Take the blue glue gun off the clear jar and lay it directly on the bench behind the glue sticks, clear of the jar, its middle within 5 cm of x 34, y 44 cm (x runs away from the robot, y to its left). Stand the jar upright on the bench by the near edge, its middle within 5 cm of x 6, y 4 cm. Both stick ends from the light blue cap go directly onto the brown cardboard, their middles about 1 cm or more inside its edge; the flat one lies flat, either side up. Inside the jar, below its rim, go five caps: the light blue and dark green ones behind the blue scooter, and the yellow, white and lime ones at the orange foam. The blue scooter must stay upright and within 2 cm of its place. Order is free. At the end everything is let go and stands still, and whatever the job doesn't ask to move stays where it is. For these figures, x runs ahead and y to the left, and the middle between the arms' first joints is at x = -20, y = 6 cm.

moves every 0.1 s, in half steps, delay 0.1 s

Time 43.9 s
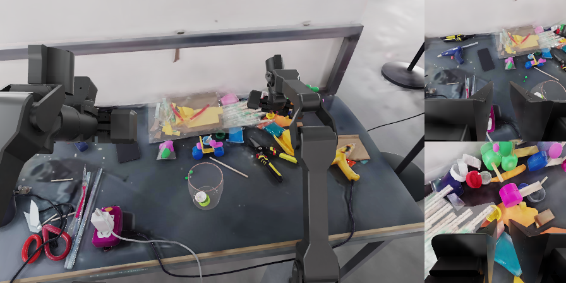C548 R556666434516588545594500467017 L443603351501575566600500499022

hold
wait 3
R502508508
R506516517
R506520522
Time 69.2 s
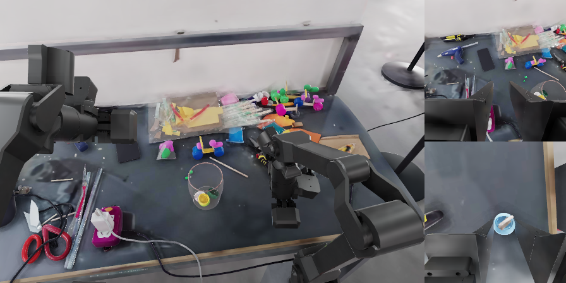C548 R548671340515599496490498401027 L443603351501575566600500499022

R506506489500506500500
hold
hold
hold
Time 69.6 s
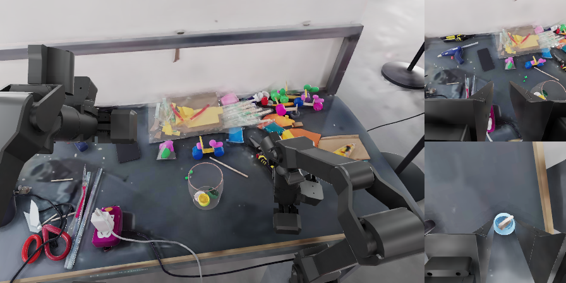C548 R549672338515599496487498401027 L443603351501575566600500499022

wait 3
R500502500
R499506502
R500508500
R500508500
R501510498
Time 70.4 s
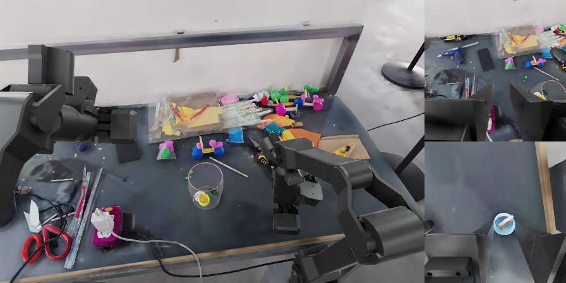C548 R549673339515599496487498401027 L443603351501575566600500499022

R501508498
R500508500
R500508500
R501508498
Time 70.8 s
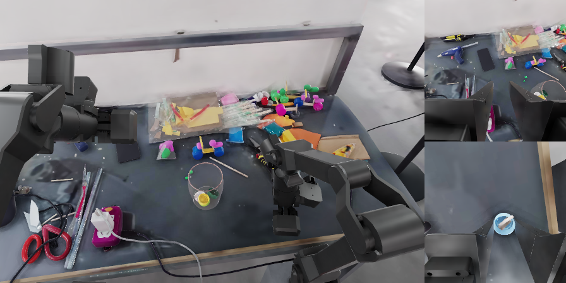C548 R549674339515599496487498401027 L443603351501575566600500499022

R500500500
R500500500
hold
hold
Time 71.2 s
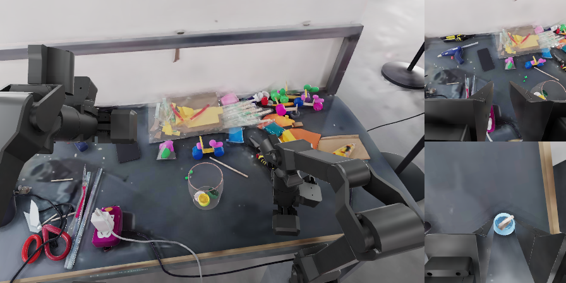C548 R549674339515599496487498401027 L443603351501575566600500499022

R500500500502500501518
R500500500502500501518
R500502500500500500511
hold
